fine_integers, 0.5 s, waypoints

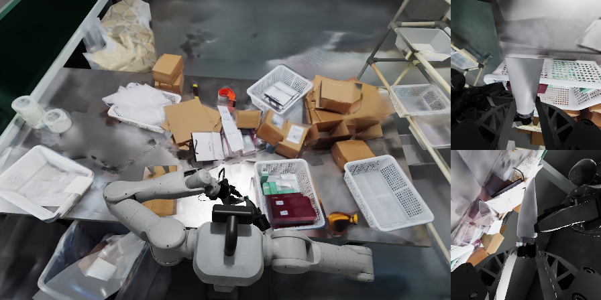R 270 -81 205, 86 50 7, -31 42 85, 25. L 271 -50 197, 0 -76 -65, 98 11 -13, 27. Camera -164 21 1305, 54 2 -84, 7 -100 2
27041,-8059,20484,4071,15821,12280,2470,27112,-5028,19711,15764,18783,-8618,2675

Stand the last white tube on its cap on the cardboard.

27041,-8059,20484,2798,17649,13075,4170,27112,-5028,19711,15809,18749,-8627,0
